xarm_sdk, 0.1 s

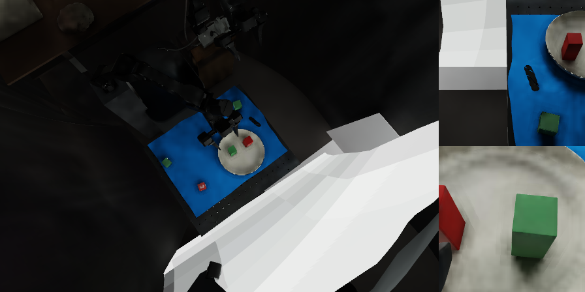R 541 27 82, 74 2 -67, 4 -100 1, 86. L 352 244 281, 78 -2 -63, -2 -100 1, 86. Camera 681 -114 1046, -15 10 -98, 58 82 0
right.set_servo_cartesian([540.8, 27.4, 82.1, 179.4, -47.7, 2.8])
right.set_gripper_position(850)
left.set_servo_cartesian([351.7, 243.9, 281.0, 178.8, -51.3, 0.1])
left.set_gripper_position(850)

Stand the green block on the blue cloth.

right.set_servo_cartesian([544.0, 28.2, 81.2, 179.9, -48.0, 2.4])
right.set_gripper_position(558)
left.set_servo_cartesian([351.7, 243.7, 281.0, 178.8, -51.3, 0.0])
